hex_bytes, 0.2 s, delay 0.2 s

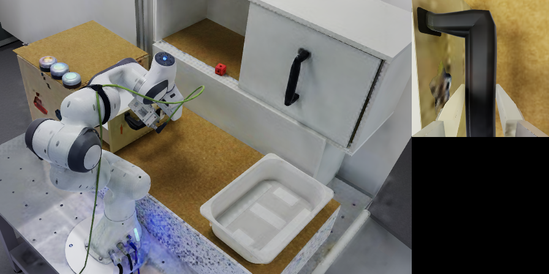R -116 1109 1384, -10 94 33, 70 30 -65, 38. Camera 1257, 4 66 75, 100 -6 0

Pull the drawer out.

805803800800800800FFF
